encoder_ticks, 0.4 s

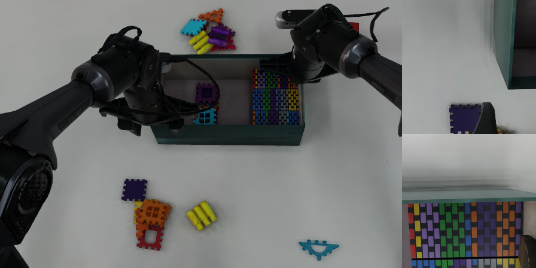R joints 30 130 -101 -13 54 38, 448 -91 77, 24 -1 -97, -1 -100 0, 2. L joints -23 108 -71 1 58 -22, 323 179 115, -1 2 -100, -2 -100 -2, 60. Camera -12 24 856, 40 9 -91, 3 -100 -8
2389,3528,894,1896,2658,2478,2,1792,3271,1238,2063,2705,1798,60

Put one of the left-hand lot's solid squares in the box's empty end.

2389,3528,894,1896,2658,2478,0,1850,3105,1567,2065,2513,1860,61
